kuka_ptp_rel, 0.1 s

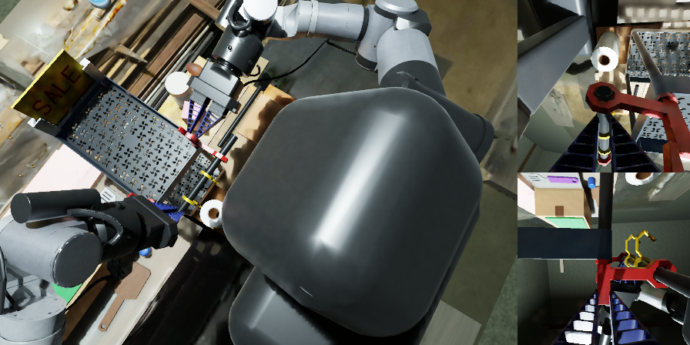R joints -26 -58 18 -102 -131 64 14, 335 -74 330, 1 95 -32, -100 2 2, 16. L joints -69 63 -42 -116 106 89 -68, 276 82 309, -19 -30 -94, 98 -6 -18, 14. Camera 113 25 950, 10 -16 -98, -86 -51 0

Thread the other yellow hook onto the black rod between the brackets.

R: GRIP(0.0)
L: PTP_REL {A1 -0.38, A2 0.63, A3 -0.52, A4 -0.03, A5 0.44, A6 -0.36, A7 0.32}
L: GRIP(0.0)
